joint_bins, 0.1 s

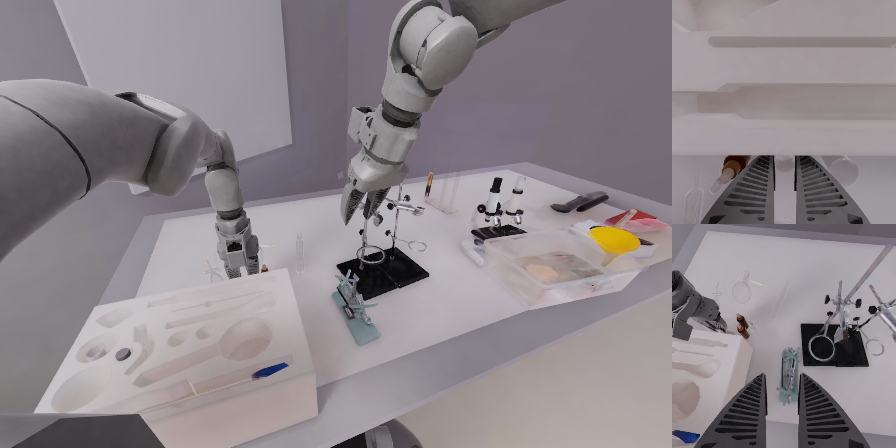R joints 52 -34 -124 -108 162 -40 -42, 279 -21 362, 40 19 -90, 45 -89 1, 44. L joints -16 -2 -156 -35 -38 -65 -11, 353 282 92, 5 2 -100, -31 95 0, 27. Base. Camera -236 23 636, 87 0 -50, 0 -100 0

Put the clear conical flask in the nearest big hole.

128 128 128 128 128 128 128 95 128 129 127 133 125 125 122 44 128 128 128
